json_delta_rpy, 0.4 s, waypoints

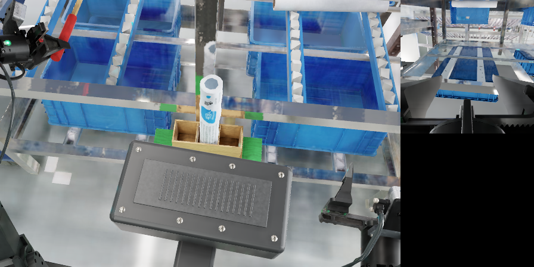R 247 -257 185, 100 -1 -7, 1 100 -4, 86. L 483 382 36, 61 -53 -59, -14 66 -74, 21. Camera 6 -24 767, 41 8 -91, 19 -98 0

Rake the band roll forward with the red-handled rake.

{"right": {"position": {"x": 0.0, "y": 0.0, "z": 0.1}}, "left": {"position": {"x": 4.4, "y": 0.1, "z": -4.6}, "rotation": {"roll": -0.9, "pitch": -0.5, "yaw": -0.6}, "grip": 0.00}}
